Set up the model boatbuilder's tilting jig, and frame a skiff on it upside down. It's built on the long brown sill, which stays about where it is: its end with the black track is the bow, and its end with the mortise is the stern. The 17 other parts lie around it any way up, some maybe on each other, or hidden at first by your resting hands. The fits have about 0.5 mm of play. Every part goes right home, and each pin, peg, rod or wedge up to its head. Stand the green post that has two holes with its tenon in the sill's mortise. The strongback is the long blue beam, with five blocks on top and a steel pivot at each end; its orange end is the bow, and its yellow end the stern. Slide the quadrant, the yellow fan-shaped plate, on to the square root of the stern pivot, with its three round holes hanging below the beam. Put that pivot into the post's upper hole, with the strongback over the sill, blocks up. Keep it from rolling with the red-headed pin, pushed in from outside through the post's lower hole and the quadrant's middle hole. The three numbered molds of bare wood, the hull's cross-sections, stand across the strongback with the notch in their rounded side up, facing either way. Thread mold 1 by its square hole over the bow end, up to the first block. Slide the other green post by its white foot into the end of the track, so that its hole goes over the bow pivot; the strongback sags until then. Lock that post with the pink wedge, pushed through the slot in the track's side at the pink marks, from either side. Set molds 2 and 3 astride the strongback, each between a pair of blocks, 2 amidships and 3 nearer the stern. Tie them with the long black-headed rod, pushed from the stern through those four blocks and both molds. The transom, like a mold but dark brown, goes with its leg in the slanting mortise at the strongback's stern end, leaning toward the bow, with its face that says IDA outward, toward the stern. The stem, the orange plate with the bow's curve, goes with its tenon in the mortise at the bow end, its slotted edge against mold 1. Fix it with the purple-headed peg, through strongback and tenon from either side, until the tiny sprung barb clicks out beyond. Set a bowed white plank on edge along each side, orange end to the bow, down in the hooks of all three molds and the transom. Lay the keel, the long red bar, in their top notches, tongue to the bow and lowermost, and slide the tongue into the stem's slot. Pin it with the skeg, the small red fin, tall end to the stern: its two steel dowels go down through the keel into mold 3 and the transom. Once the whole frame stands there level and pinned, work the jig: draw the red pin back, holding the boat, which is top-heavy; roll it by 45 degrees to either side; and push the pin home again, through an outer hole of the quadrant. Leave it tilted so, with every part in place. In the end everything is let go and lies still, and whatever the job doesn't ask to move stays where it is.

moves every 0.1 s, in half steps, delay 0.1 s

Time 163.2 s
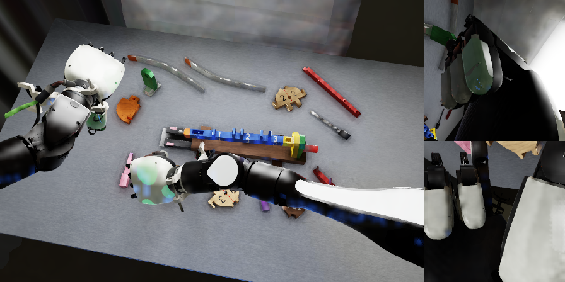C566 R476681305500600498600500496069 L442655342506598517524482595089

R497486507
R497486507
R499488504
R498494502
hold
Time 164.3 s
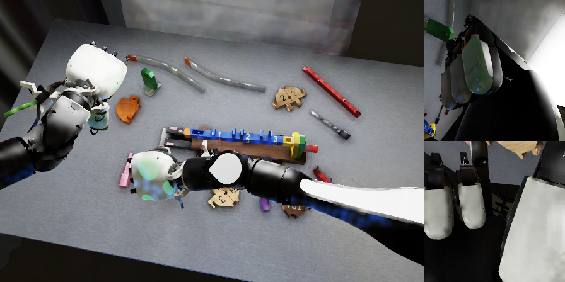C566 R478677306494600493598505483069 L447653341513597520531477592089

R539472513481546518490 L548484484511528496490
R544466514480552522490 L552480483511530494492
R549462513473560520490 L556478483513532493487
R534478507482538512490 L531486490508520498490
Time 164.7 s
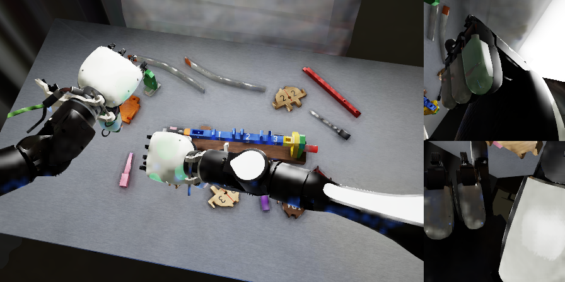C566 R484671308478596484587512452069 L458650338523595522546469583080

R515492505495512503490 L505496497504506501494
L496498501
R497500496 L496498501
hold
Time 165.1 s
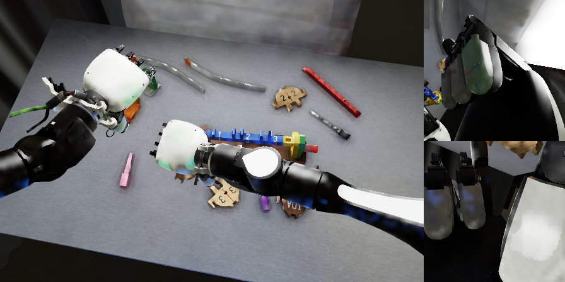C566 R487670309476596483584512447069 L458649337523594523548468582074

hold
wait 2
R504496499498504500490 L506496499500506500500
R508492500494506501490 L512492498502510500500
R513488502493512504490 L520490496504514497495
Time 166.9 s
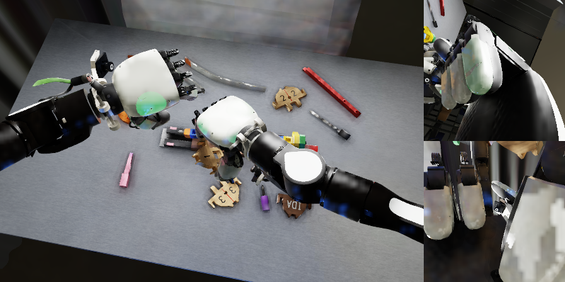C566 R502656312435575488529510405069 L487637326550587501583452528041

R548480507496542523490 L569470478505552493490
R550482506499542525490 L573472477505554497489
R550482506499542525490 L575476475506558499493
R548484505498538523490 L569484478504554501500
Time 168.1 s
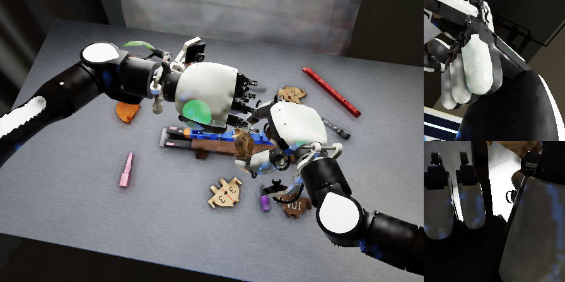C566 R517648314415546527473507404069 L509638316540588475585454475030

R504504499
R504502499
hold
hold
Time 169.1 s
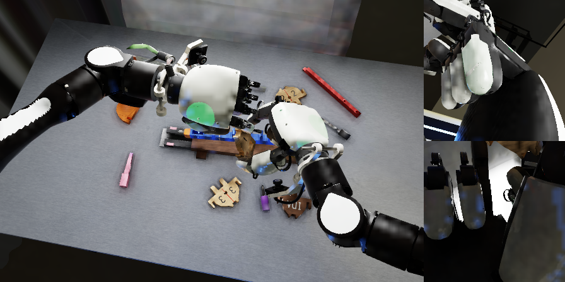C566 R517648314415546527473507404069 L511642316541588475585454476030

L510524490
L509520492
L507514493
L505510495
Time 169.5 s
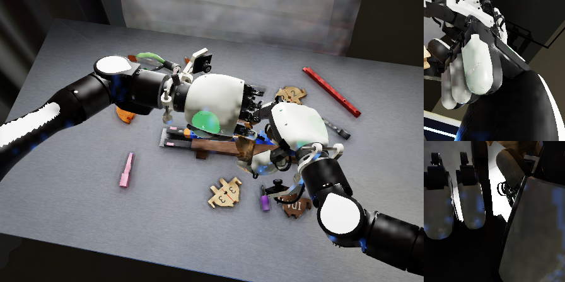C566 R517648314415546527473507404069 L512645315541588475585454476030

L504506497
L502504498
hold
hold
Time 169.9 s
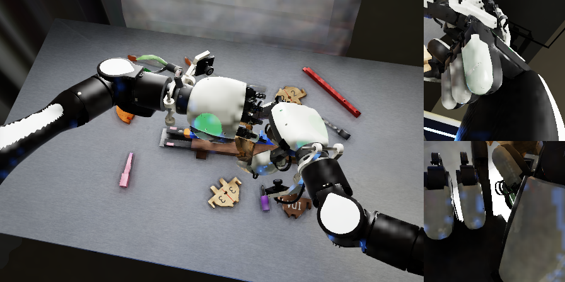C566 R517648314415546527473507404069 L513645315541588475585454475030

hold
L498502498502498500500
L496502499
L497502496
L496500501
hold
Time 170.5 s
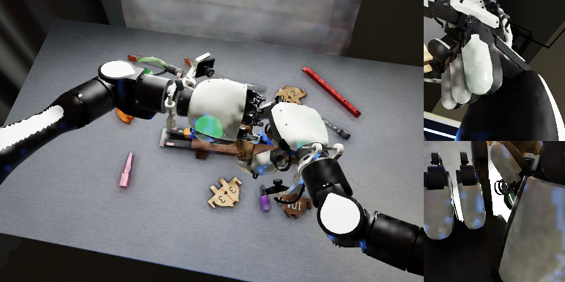C566 R517648314415546527473507404069 L513646314541588475585454476030

hold
hold
hold
L500500500500500500472
L500500500500500500472
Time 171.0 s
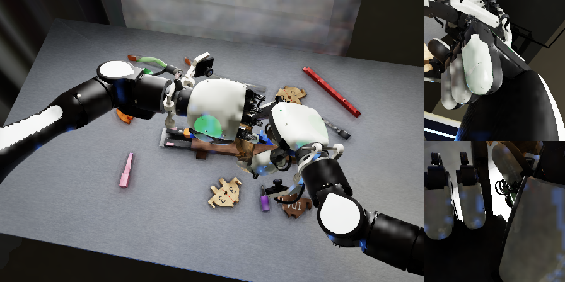C566 R517648314415546527473507404069 L513646314541588475585454476017

L500500500500500500486
L500500500500500500495
L500500500500500500495
L500500500500500500495
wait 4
R500500500500500500515
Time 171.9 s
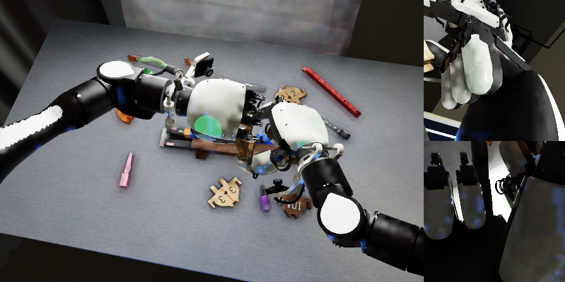C566 R517648314415546527473507404069 L513646314541588476585454476009

R500500500500500500515
R498500500500500500512
R500500500500500500508
R500500500500500502506
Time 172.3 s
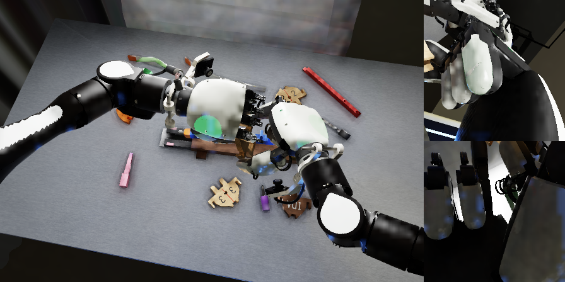C566 R517648314415546527473507404074 L513646314541588476585454476009

R500500500500500500505
hold
hold
hold
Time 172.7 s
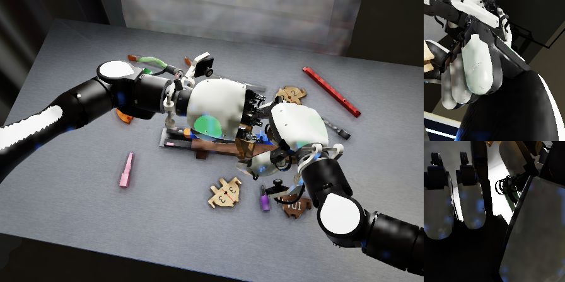C566 R517648314415546527474507404075 L513646314541588476585454476009

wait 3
R508486498 L483504507499500504495
R518470496 L466508513500498508495
R541460490501498494506 L438514529501494514495
R562458485503498483506 L420516537502492518495
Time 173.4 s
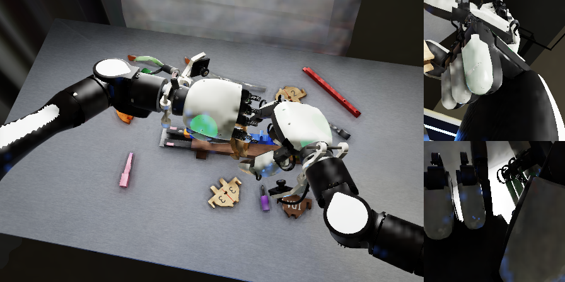C566 R520645312416548525475507403076 L508648315536590474588458477009

R593472477503496473510 L395522548502490522495
R610482470502494467509 L380526553503488524495
R622494465501496463511 L376534553505488524495
R618498466501498465509 L378542551503488524495
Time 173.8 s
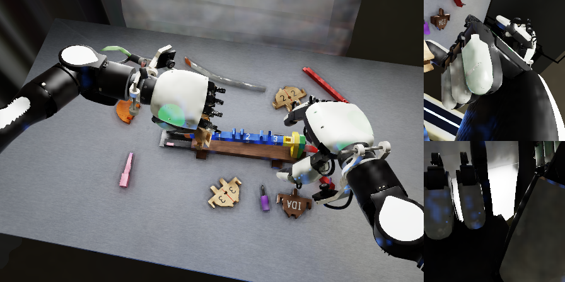C566 R543641306431569522483514402084 L484654325522595478595474482009

R604502467500498469510 L404556542503488524495
R594504471498498472508 L430568538503490524495
R580504474499498474506 L469568529502492518495
R569502478500498478505 L500564520502494512495
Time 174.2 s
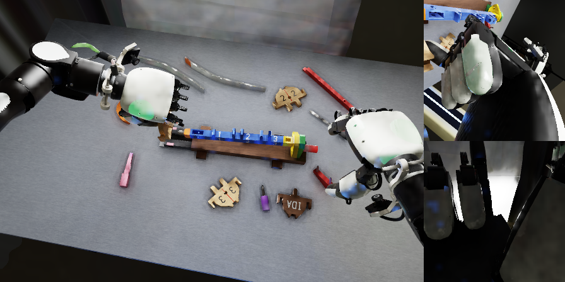C566 R558642302443580521488517402088 L471665332510598482599488489009

R554502483499498484500 L527536505
R542502485498498488500 L538514494
R525502493498500492500 L528500496
R512502498 L514498499
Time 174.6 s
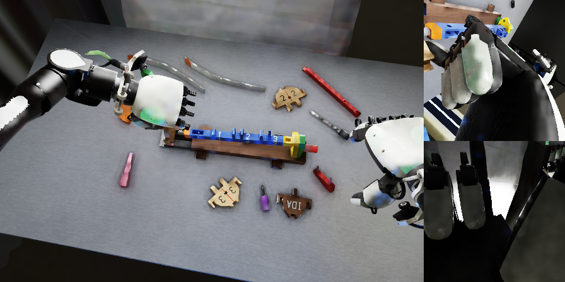C566 R566642299451585519491517402089 L476669332508598482599490489009

L504498501
hold
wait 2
L508498500
L516498499
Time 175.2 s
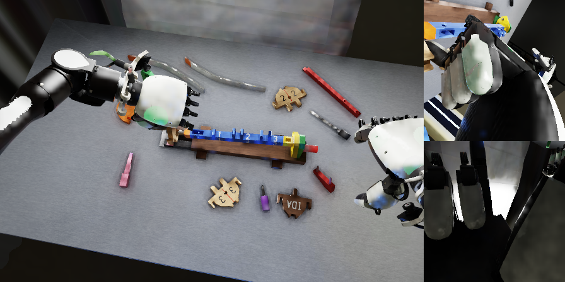C566 R567643299451585519491517402089 L476669332508598482599490489009

L520498498498502500495
L524498497
L518498498
L508500500
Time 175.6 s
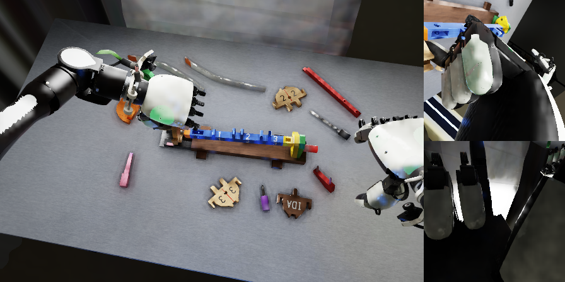C566 R567643299451585519491517402089 L480669332508598481599490489009

hold
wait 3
L500500500502500502495
L504500499
L508498498
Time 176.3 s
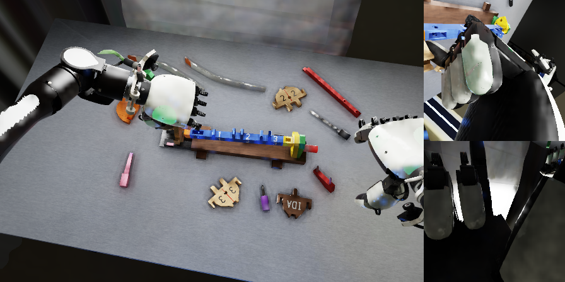C566 R567643299451585519491517402089 L480669332507598482599491488009

L508498498
L506498499
L506498499
L508498500
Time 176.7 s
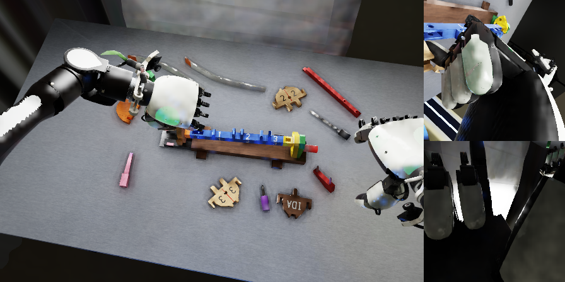C566 R567643299451585519491517402089 L482669332507598482599491489009

L514498499
L518498498
L516498497
L510498498
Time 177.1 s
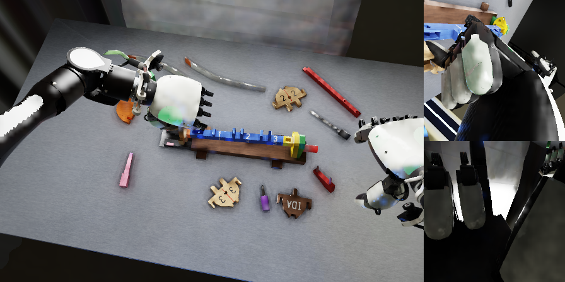C566 R567643299451585519491517402089 L483669332507598482599491489009

L504500497
hold
hold
hold
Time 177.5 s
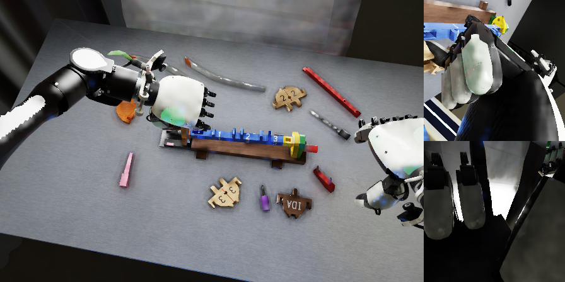C566 R567643299451585519491517402089 L484669331507598482599491489009

hold
L510498500
L518498498500500498495
L524496497
L528498496
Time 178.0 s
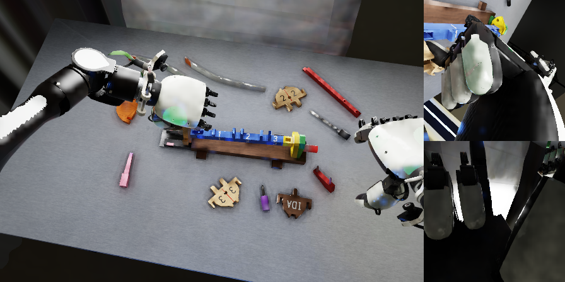C566 R567643299451585519491517402089 L487668331507598482599490489009

L530498496
L530498496500502498495
L520498498
L508498498
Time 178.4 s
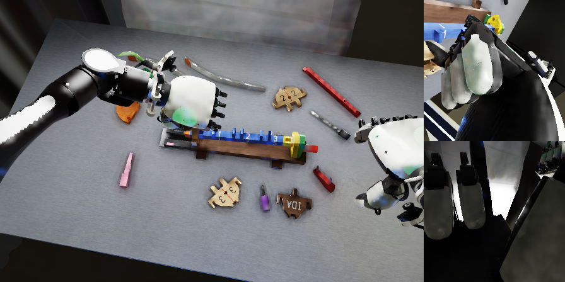C566 R567643299451585519491517402089 L491668331508598482599489488009

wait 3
L504500501
L510500500
L512498500
L516498499
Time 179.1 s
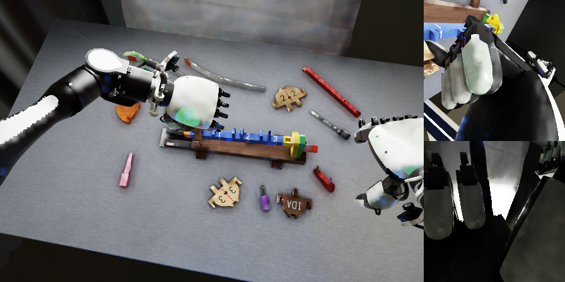C566 R567643299451585519491517402089 L492668331508598482599490489009

L516498497
L516498497
L516498497
L516498497
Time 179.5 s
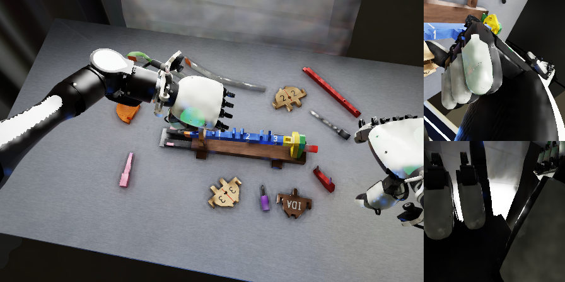C566 R567643299451585519491517402089 L494668330508598482599490489009

L516498497
L516500497
L516500499
L516498497
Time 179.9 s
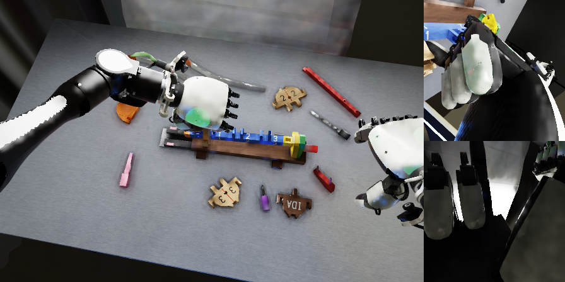C566 R567643299451585519491517402089 L496668330508598482599490489009

L512498498
L508500498
L504500499
L506500499
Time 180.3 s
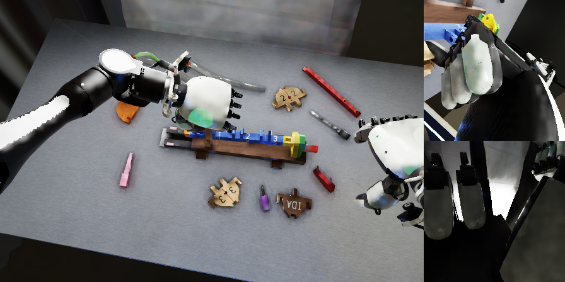C566 R567643299451585519491517402089 L497668330508598482599490489009

L504500499
L504500499
L504500499
L504500499
L504500497
L504500497
L504500497
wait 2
L504500497498502500516
L502500498498502500516
L502500500500500500511
L498500500500500500508
L496500501500500500506
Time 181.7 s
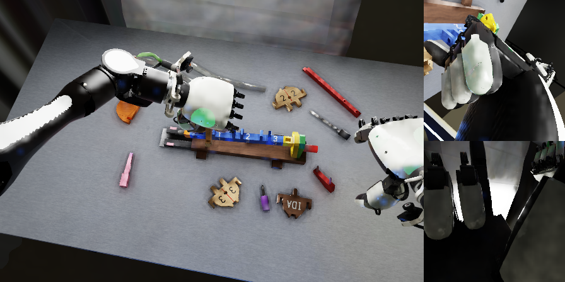C566 R567643299451585519491517402089 L498667330508598481599489488015

L495500503500500500505
L495500503500500502505
L495502503
L496500503
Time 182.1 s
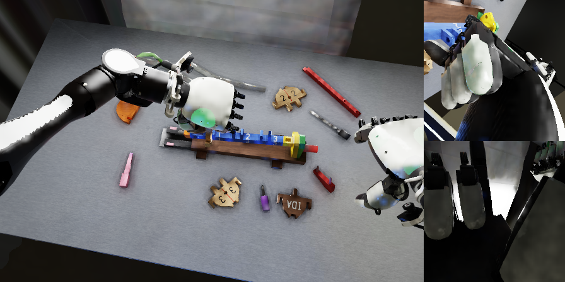C566 R567643299451585519491517402089 L498667330508598481599490488016

L496500503
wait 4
L496480503
L495462503
L492448512497484495506
L487446519492468491506
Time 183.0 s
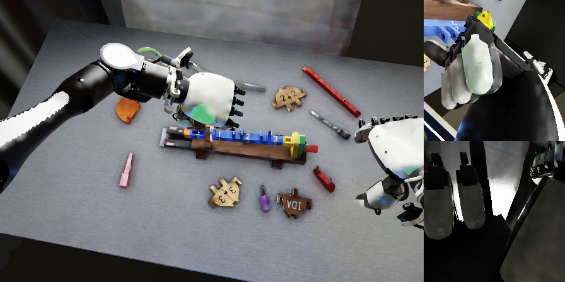C566 R567643299451585519491517402089 L498661330510597479599488494017

L473452530490448492509
L464458536488436492509
L455468538488430492512
L451476540488428492510
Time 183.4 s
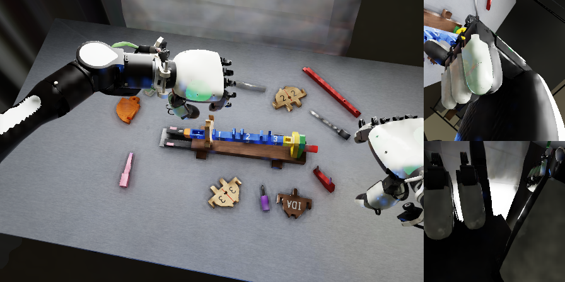C566 R567643299451585519491517402089 L492653337526594477591484538023

L447486539486428493512
L445492540488428492510
L445498540488428492512
L444504538486428493510
